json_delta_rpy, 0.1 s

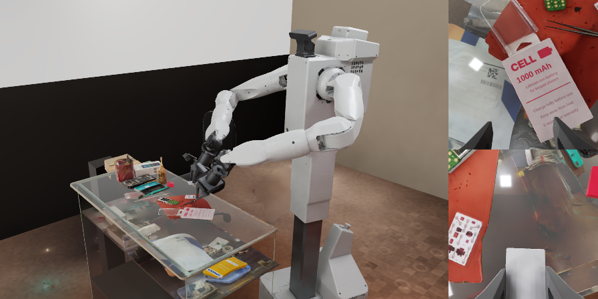R 667 -35 53, 55 6 -83, -2 -100 -9, 31. L 722 252 116, 37 -41 -83, -80 -60 -6, 49. Base. Camera 1183 1665 860, -35 -87 -34, -93 37 0

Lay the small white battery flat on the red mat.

{"right": {"position": {"x": 4.6, "y": 4.6, "z": -2.0}, "rotation": {"roll": -0.6, "pitch": -0.1, "yaw": -0.7}, "grip": 0.21}, "left": {"grip": 0.56}}
